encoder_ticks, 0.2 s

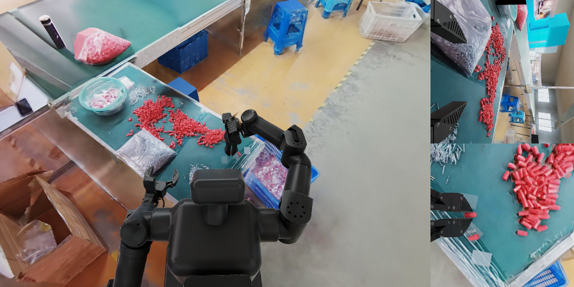R joints -80 -25 90 -65 -152 55 -66, 493 -99 46, 0 0 -100, 18 -98 0, 11. L joints 47 13 10 -143 13 16 -3, 375 243 113, 95 -11 -28, -12 -99 -2, 108. Camera -198 11 1196, 55 -2 -84, -1 -100 1
1134,1760,3069,1309,319,2675,1293,11,2585,2195,2161,423,2198,2234,2017,108

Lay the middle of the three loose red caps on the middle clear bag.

1131,1745,3073,1314,372,2750,1348,5,2585,2195,2161,423,2198,2234,2017,108
